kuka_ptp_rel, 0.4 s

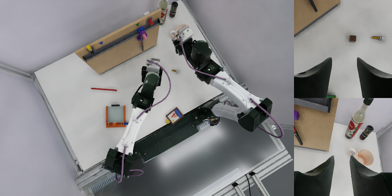R joints 11 76 57 5 9 -13, 429 -261 260, 97 2 -22, 7 -97 25, 29. L joints -51 105 83 -9 -7 -8, 351 -89 170, 64 -56 -53, -63 -77 5, 48. Camera 166 55 958, 10 -6 -99, -49 -87 1

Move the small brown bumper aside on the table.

R: PTP_REL {A1 -5.65, A2 4.27, A3 3.39, A4 -3.07, A5 -6.24, A6 -2.85}
R: GRIP(28.9)
L: PTP_REL {A1 -1.11, A2 6.79, A3 -0.22, A4 7.61, A5 0.04, A6 0.75}
L: GRIP(47.8)
